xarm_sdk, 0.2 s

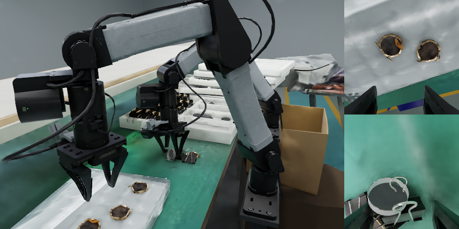R 289 105 26, -15 23 -96, 89 -39 -24, 63. L 280 493 131, -1 0 -100, -33 -94 1, 51. Camera 1 836 411, 34 -88 -32, -93 -36 -1
right.set_servo_cartesian([289.1, 104.8, 26.3, -166.2, -8.1, 64.1])
right.set_gripper_position(545)
left.set_servo_cartesian([280.4, 493.2, 130.8, 179.6, 0.8, -19.5])
left.set_gripper_position(439)

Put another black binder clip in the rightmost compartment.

right.set_servo_cartesian([285.3, 99.2, 24.0, -165.9, -7.0, 63.1])
right.set_gripper_position(541)
left.set_servo_cartesian([280.4, 493.3, 130.9, 179.6, 0.7, -19.5])
left.set_gripper_position(429)
